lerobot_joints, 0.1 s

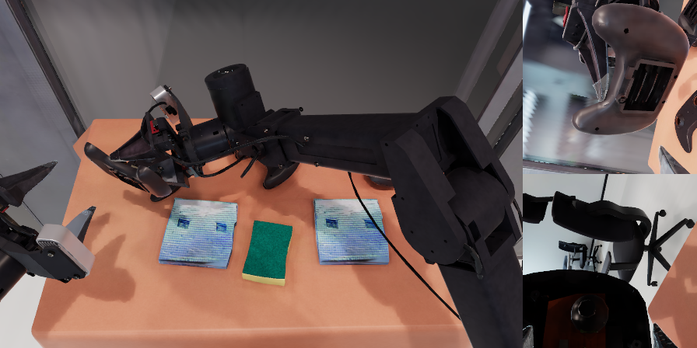R joints 42 132 98 10 -60 54, 345 186 176, -22 95 -23, 25 -17 -95, 69. L joints 10 40 3 40 35 72, 274 249 214, 90 -44 0, -14 -28 -95, 82. Camera -38 -1 649, 62 0 -79, 0 -100 0
{"right_j1.pos": 41.8, "right_j2.pos": 132.2, "right_j3.pos": 98.2, "right_j4.pos": 9.6, "right_j5.pos": -59.5, "right_j6.pos": 54.1, "right_grip.pos": 84, "left_j1.pos": 9.8, "left_j2.pos": 39.5, "left_j3.pos": 2.6, "left_j4.pos": 40.3, "left_j5.pos": 35.3, "left_j6.pos": 71.8, "left_grip.pos": 100}

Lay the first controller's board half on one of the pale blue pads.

{"right_j1.pos": 41.7, "right_j2.pos": 129.9, "right_j3.pos": 98.5, "right_j4.pos": -2.3, "right_j5.pos": -54.3, "right_j6.pos": 36.5, "right_grip.pos": 34, "left_j1.pos": 12.2, "left_j2.pos": 36.4, "left_j3.pos": 3.1, "left_j4.pos": 35.5, "left_j5.pos": 36.2, "left_j6.pos": 60.9, "left_grip.pos": 100}
